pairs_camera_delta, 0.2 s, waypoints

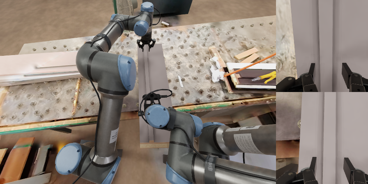R 71 122 676, 3 13 99, 100 -4 -2, 46. L 65 -340 918, 4 46 89, 100 -3 -3, 46. Camera 766, -4 -46 -89

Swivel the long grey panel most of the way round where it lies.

R: position x=+1 y=+6 z=+12 rotation rx=+0.1 ry=+0.0 rz=+0.0 grip=-1 | L: position x=-1 y=+6 z=+12 grip=+1
